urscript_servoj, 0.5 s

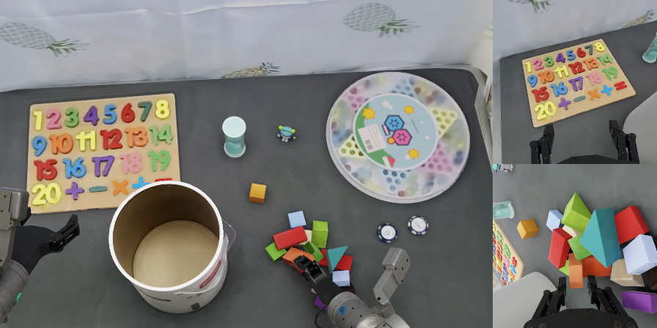R joints -10 32 -37 -111 107 -10 -38, 371 -88 50, 64 32 -70, -58 -40 -71, 28. L joints 9 26 -18 -115 -10 56 -32, 463 329 195, 77 -21 -61, -26 -96 0, 72. Camera 135 41 1149, 38 -4 -92, -10 -100 0
servoj([-0.1746, 0.5601, -0.6377, -1.9409, 1.8706, -0.1798, -0.6616]) # right
rq_move(158) # right
servoj([0.1556, 0.4544, -0.3186, -2.0107, -0.1763, 0.9811, -0.5672]) # left
rq_move(0) # left

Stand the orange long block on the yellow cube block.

servoj([-0.1521, 0.5461, -0.6480, -1.9144, 1.8638, -0.1695, -0.6651]) # right
rq_move(235) # right
